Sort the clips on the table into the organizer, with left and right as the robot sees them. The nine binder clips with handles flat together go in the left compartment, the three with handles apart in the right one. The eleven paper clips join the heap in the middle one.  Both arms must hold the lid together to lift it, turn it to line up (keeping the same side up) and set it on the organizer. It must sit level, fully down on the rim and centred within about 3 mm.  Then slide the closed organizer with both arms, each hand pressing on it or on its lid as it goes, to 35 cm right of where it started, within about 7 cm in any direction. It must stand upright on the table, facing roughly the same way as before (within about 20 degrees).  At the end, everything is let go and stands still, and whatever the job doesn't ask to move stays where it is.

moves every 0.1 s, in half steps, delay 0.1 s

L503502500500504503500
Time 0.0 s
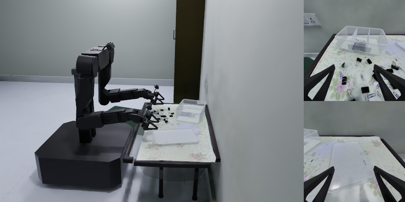C520 R511683636592537490490499401099e391680638 L525685749592537490489500401099e406679773

R498504499 L506506499502506507500
R498506499 L513508500503510515487
L524508501505516519487
L532504505508520519483
L530510501510522523490
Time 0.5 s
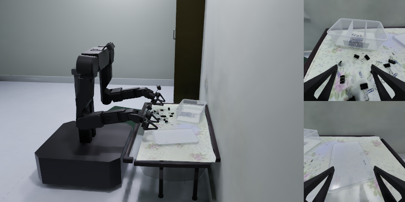C520 R511683636592537490490499401099e391680638 L526688747584550481479499402083e412679776

L528514500511522524484
L530514498510522523489
L530516501513520523484
L529518502514520524489
L530516498513522523484
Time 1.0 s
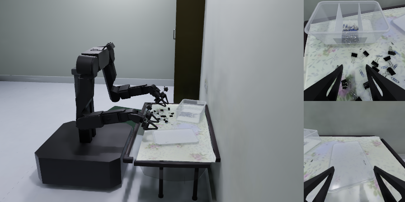C520 R511683636592537490490499401099e391680638 L531692745565570470459499409055e427675785

L529516502514520521489
L521512506510510513495
L513514506508508509492
L506520502507510511492
L515516504508506509500
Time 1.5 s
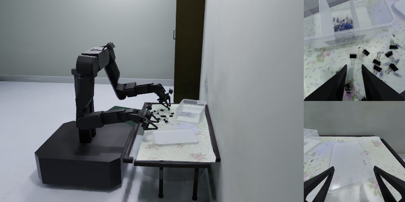C520 R511683636592537490490499401099e391680638 L535695744549581468446499416035e439670788

L517510508507504508500
L512510504505506504500
L507514508505504504500
L505514509505502504500
L506506505
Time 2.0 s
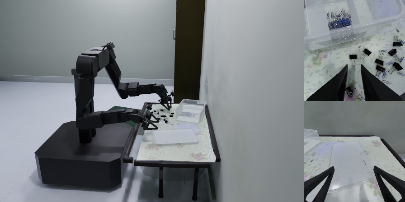C520 R511683636592537490490499401099e391680638 L536698743543585468442499419033e444669788

L507500508
L505498507
L505498507
L505498507
L505498507
L505498507
L503498502
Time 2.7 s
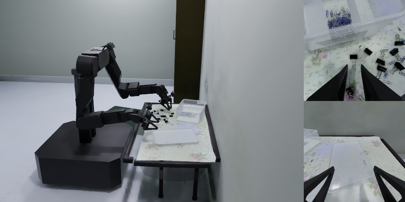C520 R511683636592537490490499401099e391680638 L537699744543585469441500419033e444668789

hold
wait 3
L502506501
L503512500
L500516500500498500500
L500516497
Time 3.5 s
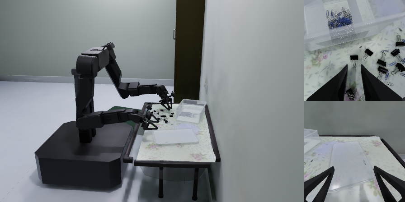C520 R511683636592537490490499401099e391680638 L538700744543585469442500419033e445668789

L497520495
L495518493
L494518495
L495518493
L492518494
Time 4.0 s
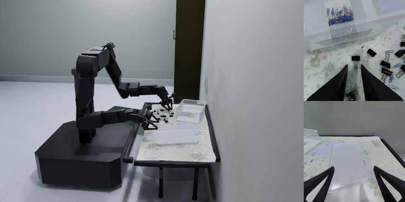C520 R511683636592537490490499401099e391680638 L538702745544584469443500418033e445668789

L492518494
L493518492
L491520493
L491516493
L491516493
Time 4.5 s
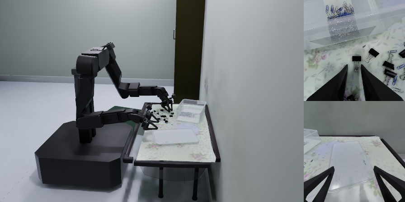C520 R511683636592537490490499401099e391680638 L539704745544584470443500418033e445668789

L491516493
L489518494
L491518493
L491518493
L491516493
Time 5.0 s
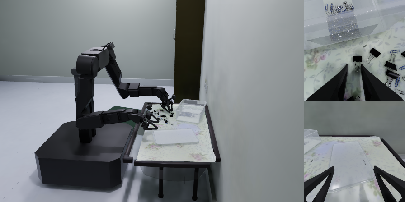C520 R511683636592537490490499401099e391680638 L539706745544584470443501418033e445668789

L489516494
L491516493
L491518493
L491518493
L491516493
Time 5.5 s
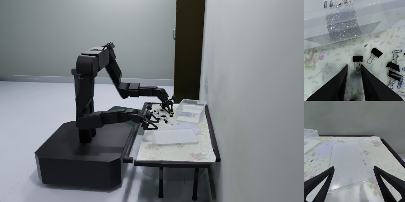C520 R511683636592537490490499401099e391680638 L539707745545584470443501418033e445668789

L488518493
L500500500500500500500
L500500500
L498502496
L498502493
L493502489
L488502486499500504500
L486502486
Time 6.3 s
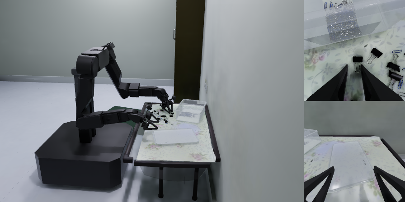C520 R511683636592537490490499401099e391680638 L539707745545584470443501418033e445668789

L490504484
L490502484496502502495
L492502484496502502495
L493502487497500500493
L491504488497500500493
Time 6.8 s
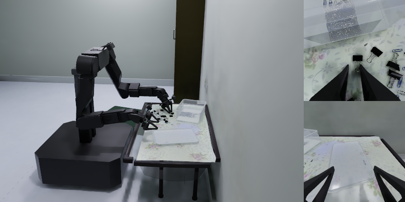C520 R511683636592537490490499401099e391680638 L539707745544585471443501418027e445668789

L493502487497502500493
L493504489499500502493
L494504495499500502493
L494504495499500502493
L494504501500500500495
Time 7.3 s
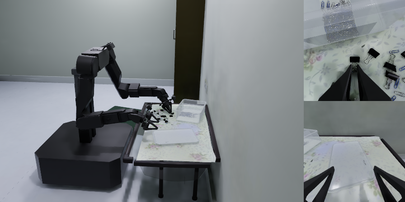C520 R511683636592537490490499401099e391680638 L538707744543585470442500418012e445668788

L496504499500500500495
L497504500499500502495
L500502500499500502495
L500502500500500500495
L500500500500500500506
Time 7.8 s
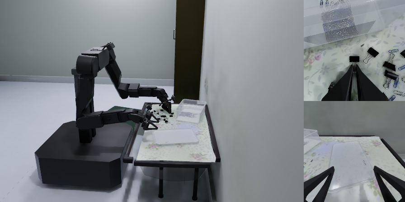C520 R511683636592537490490499401099e391680638 L538707743543585469442500418008e444668788

hold
hold
hold
hold
L502488501
L502476501
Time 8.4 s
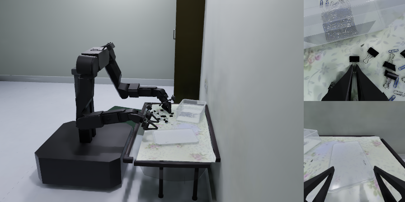C520 R511683636592537490490499401099e391680638 L537707743543585469442500418009e445668788

L506442502503494505500
L513408506506492505500
L530372498504490501500
L540352501506488502500
L558366505506488502500e585452506
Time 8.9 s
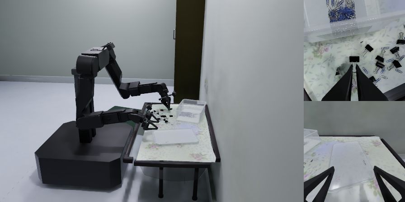C520 R511683636592537490490499401099e391680638 L535694746533592478448498414009e449667787

L566394516506488505500e600416548
L571440536512494507500
L578476566518490506500
L572496554510488510500
L573496543509490512500e567424515
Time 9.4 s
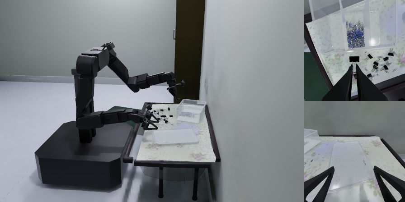C520 R511683636592537490490499401099e391680638 L550677749528595484456498410009e467653790

L579490539507490511500e573414511
L573486553514490508500
L563500550509488507500
L552514531507492508500
L544512519505492507500
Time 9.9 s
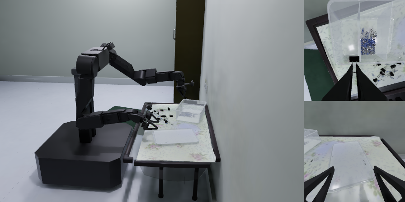C520 R511683636592537490490499401099e391680638 L565678756521597489462498408009e481639789

L528498504e530458491
L519502502e521466499
L517508514506500499500
L515508522504498501500
L515500517
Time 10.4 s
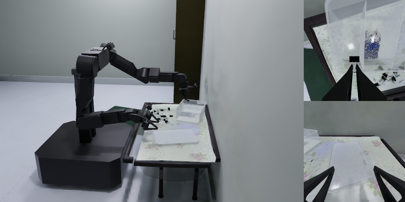C520 R511683636592537490490499401099e391680638 L569683755518598489463497407009e486633786

L515496510
L518496504
L517496501
L516496500
L513492503
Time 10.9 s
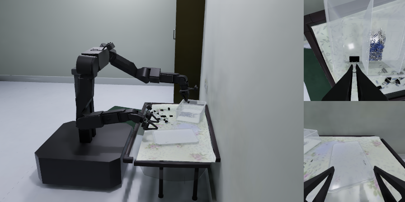C520 R511683636592537490490499401099e391680638 L571687756518598490464497407008e487632785

L512486504
L513482503
L513480503
L513480503
L513480503
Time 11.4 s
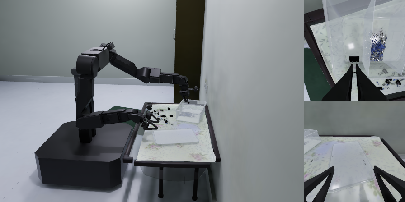C520 R511683636592537490490499401099e391680638 L571688757518598490464497407008e487632784

L509484502
L504494501
hold
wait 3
L503504500
L503512500
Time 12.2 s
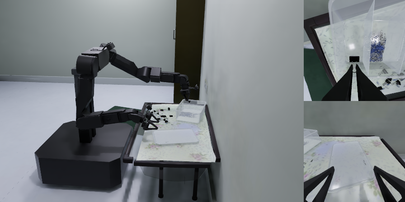C520 R511683636592537490490499401099e391680638 L572686757519598491464499407008e488631784

L504526498502498501500
L505538497
L505544497
L504544501
L501532506
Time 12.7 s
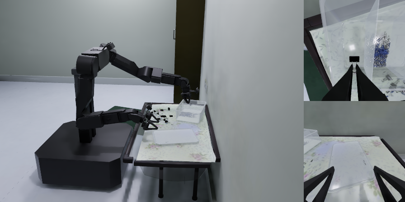C520 R511683636592537490490499401099e391680638 L575693756521597491463499407008e490629780

L498522506
L499514504500498503514
L499510502500498503508
L497496500
L496484502
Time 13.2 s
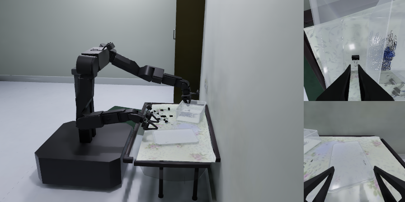C520 R511683636592537490490499401099e391680638 L575697756518598492465499406017e492627777

L492456504
L484436510
L464438523497500495500
L447442522497502495500
L430470514497504495518
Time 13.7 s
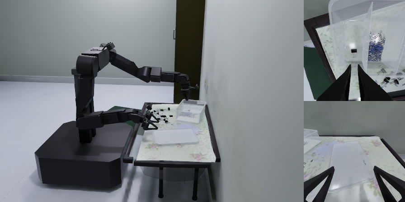C520 R511683636592537490490499401099e391680638 L571683756518598494464500407017e487631784

L427488509497504495518
L420500508498504496510e438528568
L447502512e463502557
L450512522505506497500
L439528510
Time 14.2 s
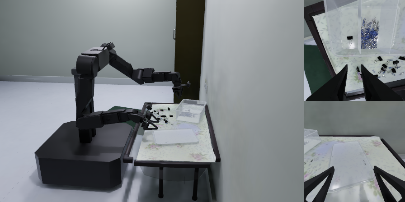C520 R511683636592537490490499401099e391680638 L556679758521597492463500407033e475638798

L420544508499504502500
L429554513e450510547
L450546514498502499500e465496541
L460540522506504499500
L462540513
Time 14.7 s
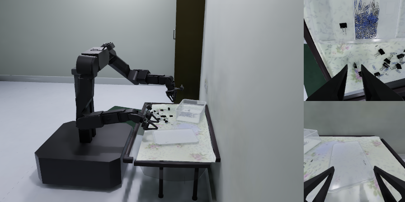C520 R511683636592537490490499401099e391680638 L544688758523597490461499408033e467641805

L463542509
L474528513e488490521
L480522515e493484522
L482518519504502501500
L490508513
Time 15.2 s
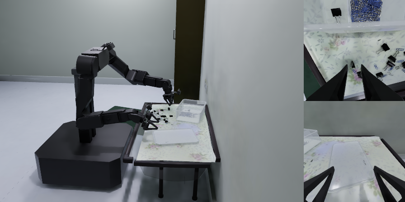C520 R511683636592537490490499401099e391680638 L539695758521597490460499408033e465642807

L484514510
L484518513
L480524515e492490517
L479524517e494488518
L482514519
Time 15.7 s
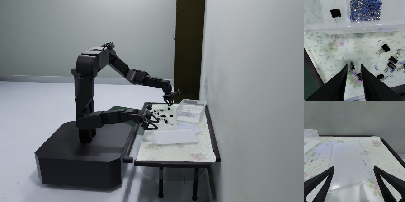C520 R511683636592537490490499401099e391680638 L538697757523597490459500409033e465641808

L493502515
L493502512
L493502512
L493502512
L494502511
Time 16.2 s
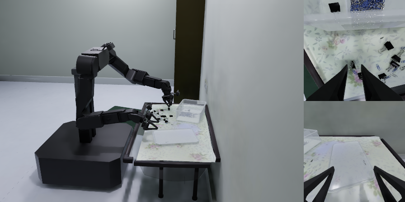C520 R511683636592537490490499401099e391680638 L538698758522597490459500409033e464640809

L496502505
L496502499
L496504499
L497504500
L496504502
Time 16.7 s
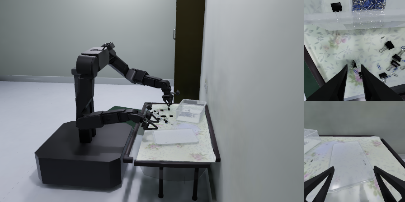C520 R511683636592537490490499401099e391680638 L538698759522597491460500408034e464640810

L496504502
L496504502
hold
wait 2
L500508500498510499500
L498514499498518499500
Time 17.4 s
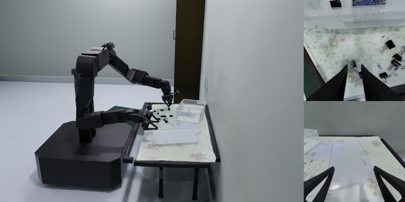C520 R511683636592537490490499401099e391680638 L537698759522597489458500409033e464640810

L499514507502508501500
L501510511
L503502505
L502502504
L503510502
L502516504
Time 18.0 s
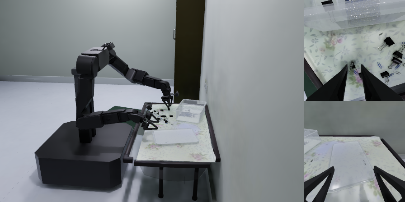C520 R511683636592537490490499401099e391680638 L537700758522597488452500412033e464640810

L500520503
L500520497
L498522496
L498522496
L498518493
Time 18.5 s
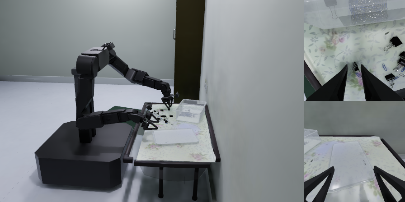C520 R511683636592537490490499401099e391680638 L537703760522597488453500412034e464640810

L497512490500500503495
L498506486499502502495
L500506484499502502493
L501506486500502500493
L501504486500502500493
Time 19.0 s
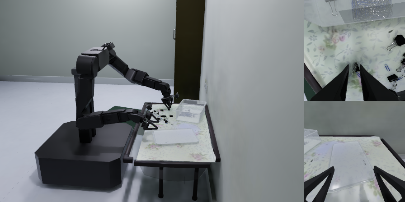C520 R511683636592537490490499401099e391680638 L537704761521597489454500411025e463640810

L500502487500502500493
L502500494500500500493
L501500498500500500493
L503498500498500499494
L502498501500500500495
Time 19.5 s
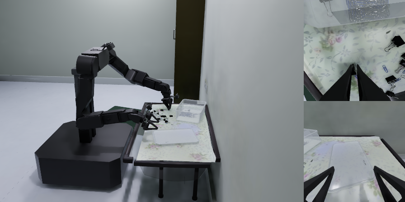C520 R511683636592537490490499401099e391680638 L537705759521597488453499412011e464641809

L500498500500500500495
L503498500500500500495
L502498501500500500495
L503498500498500499506
hold
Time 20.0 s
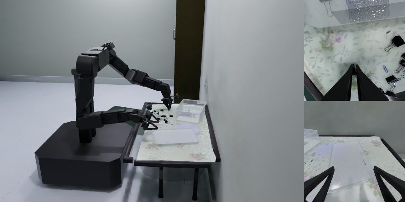C520 R511683636592537490490499401099e391680638 L537705759521597488453499412010e464641809

hold
hold
L501486498
L502476497500498500500
L508446481502498501500
L517414462502498501500
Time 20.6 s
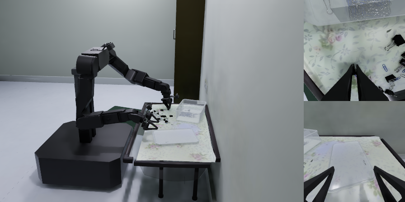C520 R511683636592537490490499401099e391680638 L535704760518598490454500411010e465640808

L536386434500498497500
L540380414497498498500
L537398402498498499500e571458452
L536414406500498500500e576450446
L531448415502502501500
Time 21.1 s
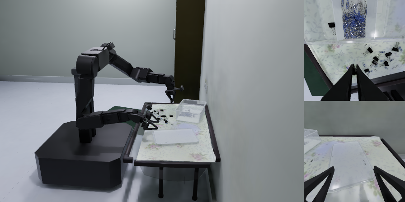C520 R511683636592537490490499401099e391680638 L542681745515599493461500408010e476635801

L529478418500500503500
L523498429503496505500e550470437
L518498461e537462466
L532486469504500498500
L539494457503496502500
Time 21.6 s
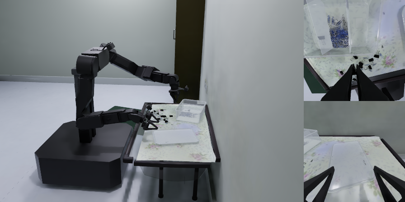C520 R511683636592537490490499401099e391680638 L547677728512599494461499408010e489627786

L536500442
L536506442500500503500e539462431
L544518464503496502500e534458438
L544540496510494497500
L524562496
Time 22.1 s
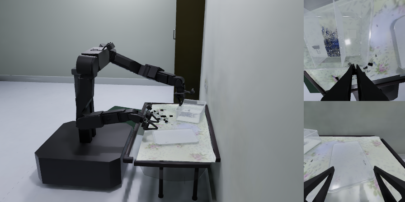C520 R511683636592537490490499401099e391680638 L556680716510599494463498407010e495622773

L505550504
L495562509503498505500
L499570502e500512472
L494570498e500512467
L493560502503498505500
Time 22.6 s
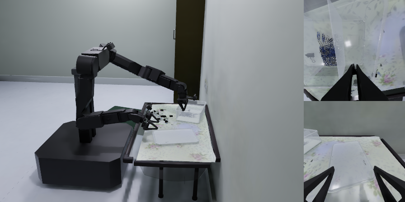C520 R511683636592537490490499401099e391680638 L560691715511599494464499407010e496623766

L496538505
L495526506
L494518501502500501514
L492516497502502501508
L489506494
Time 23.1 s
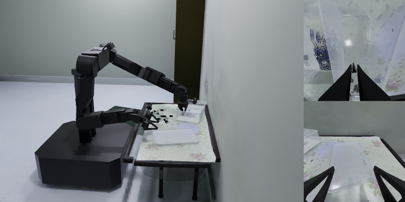C520 R511683636592537490490499401099e391680638 L561697716510599496465499406016e496624762

L488496499
L489470501498506499500
L489444501498512496500
L492426517496518492500
L493414522496524489500
